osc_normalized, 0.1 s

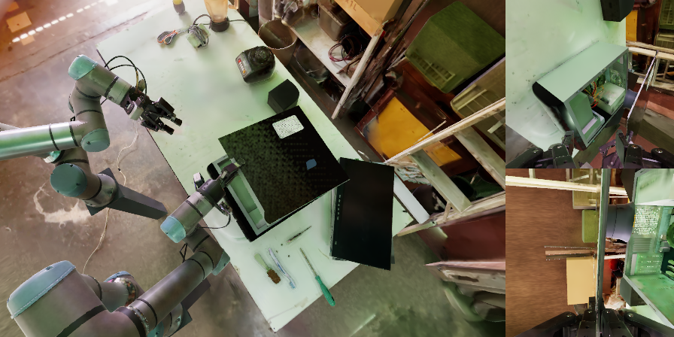R 562 -39 341, 95 26 -16, -16 -1 -99, 4. L 443 190 363, 42 -68 -59, 66 -21 72, 54. Camera 449 -277 1158, 16 23 -96, 83 -56 0

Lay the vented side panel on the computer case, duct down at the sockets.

[-0.032, 0.000, -0.062, -0.002, -0.004, -0.010, 1.00, 0.000, 0.000, 0.000, 0.000, 0.000, 0.000, -0.24]
